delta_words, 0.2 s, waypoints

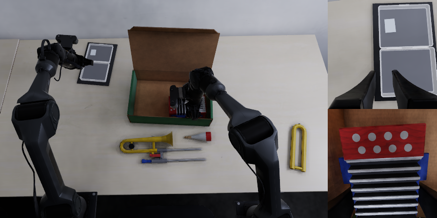R 94 877 378, -8 100 -3, -3 3 100, 85. L -360 842 561, 5 91 42, 99 -1 -10, 25. Camera 911, -1 92 39, 100 1 0

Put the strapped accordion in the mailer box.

R left 9 up 5 away 5 tipaway 1 ccw 1 tipleft 1 close 10 L left 5 up 4 tipaway 0 open 1
